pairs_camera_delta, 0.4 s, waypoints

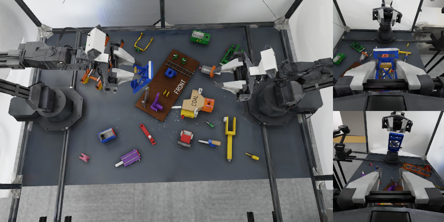R 159 -103 709, -100 7 0, -7 -98 21, 38. L -88 -120 674, 94 11 33, 1 94 -35, 34. Camera 968, -1 -30 -95

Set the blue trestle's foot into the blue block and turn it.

R: position x=-61 y=+9 z=-32 rotation rx=+22.8 ry=+10.9 rz=-7.4 grip=-1 | L: position x=+0 y=+0 z=+0 rotation rx=+0.1 ry=+0.0 rz=+0.0 grip=-34
